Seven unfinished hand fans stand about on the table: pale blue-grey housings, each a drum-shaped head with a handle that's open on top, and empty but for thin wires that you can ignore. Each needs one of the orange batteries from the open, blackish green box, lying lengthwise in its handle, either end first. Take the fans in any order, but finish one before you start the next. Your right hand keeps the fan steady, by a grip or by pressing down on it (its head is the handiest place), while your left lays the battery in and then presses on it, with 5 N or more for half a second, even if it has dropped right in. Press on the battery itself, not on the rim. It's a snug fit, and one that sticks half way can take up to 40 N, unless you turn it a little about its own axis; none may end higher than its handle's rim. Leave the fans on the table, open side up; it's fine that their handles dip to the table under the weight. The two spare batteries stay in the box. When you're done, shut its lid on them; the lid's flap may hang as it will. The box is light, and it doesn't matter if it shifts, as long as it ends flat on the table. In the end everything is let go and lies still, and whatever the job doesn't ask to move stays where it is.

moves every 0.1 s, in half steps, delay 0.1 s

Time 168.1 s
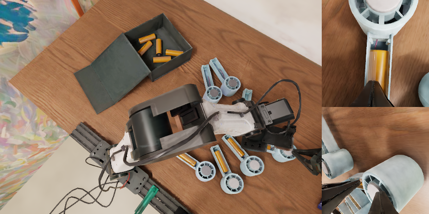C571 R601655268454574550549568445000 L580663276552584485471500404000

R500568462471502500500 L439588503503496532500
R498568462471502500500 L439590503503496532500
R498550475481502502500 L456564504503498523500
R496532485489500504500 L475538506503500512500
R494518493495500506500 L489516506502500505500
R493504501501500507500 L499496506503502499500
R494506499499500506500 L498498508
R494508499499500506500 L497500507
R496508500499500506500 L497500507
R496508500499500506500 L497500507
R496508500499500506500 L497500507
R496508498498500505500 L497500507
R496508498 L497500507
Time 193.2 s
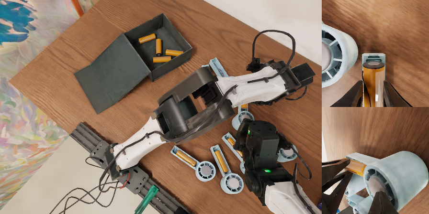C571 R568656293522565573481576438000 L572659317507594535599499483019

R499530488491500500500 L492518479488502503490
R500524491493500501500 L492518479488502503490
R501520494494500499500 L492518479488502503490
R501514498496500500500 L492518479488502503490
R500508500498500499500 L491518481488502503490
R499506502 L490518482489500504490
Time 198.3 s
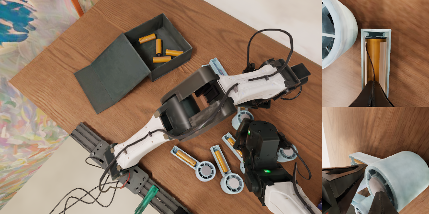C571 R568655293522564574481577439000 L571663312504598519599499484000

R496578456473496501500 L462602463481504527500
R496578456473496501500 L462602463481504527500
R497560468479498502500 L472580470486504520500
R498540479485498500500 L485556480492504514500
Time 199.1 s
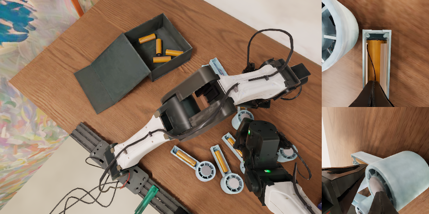C571 R568655294522563574481577439000 L571663312503598520599500485000

R500518491494500499500 L502518492
R500518491494498499500 L502520492
R500518491494500499500 L502520492
R500518491494500499500 L502520492
R500518491494500499500 L502520492
R502518492494500499500 L502520492
R502518492494500499500 L502520492
R502518492494500499500 L502520492
R502518492494500499500 L502520492
R500516491494500499500 L502520492
R499516493494500499500 L502520492
R501516494 L502520492
R501516494 L502520492
R501516494 L502520492
R501516494 L502520492
R501516494 L502520492
R501516494 L502520492
R501516494 L502522492
R501514494 L502522492
R501514494 L500522491
R501514494 L500522491
R499498488 L502502495498504504505
R499482484 L505482498
R504442506499490497500 L499434522502502501514
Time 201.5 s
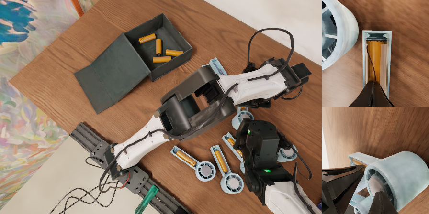C571 R568656293522565573481576438000 L570662311503598518599500484000

R508400535507480494500 L495396550507500494505
R502394587509460489500 L471366583512498488500
R501388632516444485500 L440358611514494484500
R486396661524432482500 L403386616514494489509
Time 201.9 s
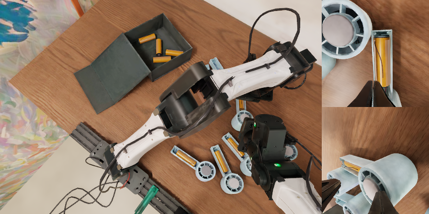C571 R568654294516574566490567427000 L565653315498599513599504486001

R470414658523426480500 L392406616517496488509
R460426640524428480500 L378432605515498491511
R460428631528434482500 L371456599512498497506
R473432608529448485500 L370464601512500499508
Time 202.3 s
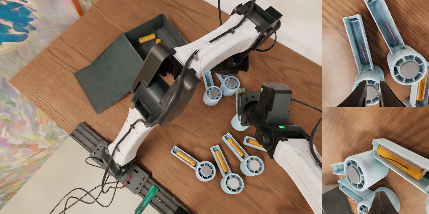C571 R564653314496574567518566427000 L545643332499599513600502494014

R486440593530460487500 L369460603512500499506
R498442567528474491500 L372454607514502498509
R505438553527484495500 L370452606514502498506
R508432545527492495500 L379454601515502500508
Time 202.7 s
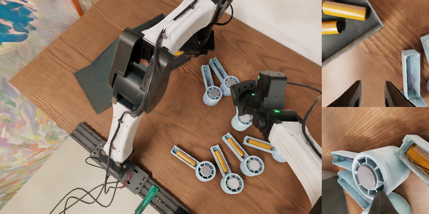C571 R560656322486573566533567433000 L522643348497599512600503501024

R509432544526496496500 L388454601516504499505
R510432542524498496500 L408468596515504500506
R510432542523498497500 L418494588513504501500
R510432542523498497500 L448524566507506503500
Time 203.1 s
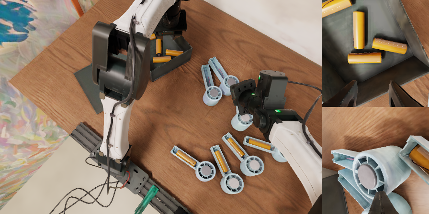C571 R560656322485573567535567435000 L503639362498599515600501505033

R510432540523498497500 L471534548507508503500
R510432540523500497500 L492522541512508503500
R510432540523500497500 L496516527510506502500
R510432540523500497500 L494510517505504504500
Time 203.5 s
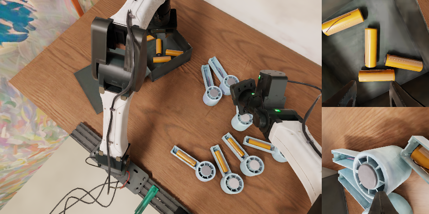C571 R560656323484573567536567435000 L498645368499599515600501504034

R510432540523500497500 L494506513505502504500
R511432538523500497500 L493500515506502505500
R511432538523500497500 L493496515507502503500
R511436534521500497500 L493496515507502503500
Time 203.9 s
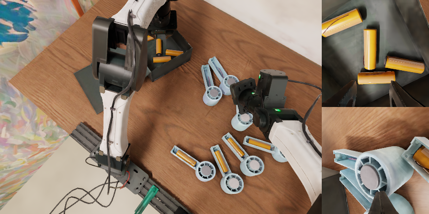C571 R560655323484572567536568436000 L498647368499599515600501503034

R509438533521500498500 L493496515507502503500
R509438533521500498500 L493496515507502503500
R509438533521500498500 L493494515507502503500
R509438533521500498500 L493496510505502504500
R509440533521500498500 L493496510505500504500
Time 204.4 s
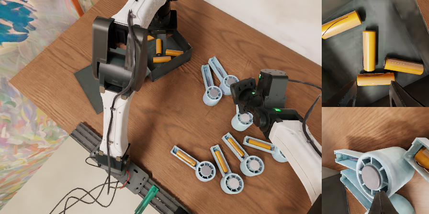C571 R560655323484572568536568436000 L498647369499599516600501503034

R509440533521500498500 L493496510505500504500
R509450524516500499500 L493496510505500504500
R505458518512500499500 L493494510505500504500
R505458518512500499500 L493496510505500504500
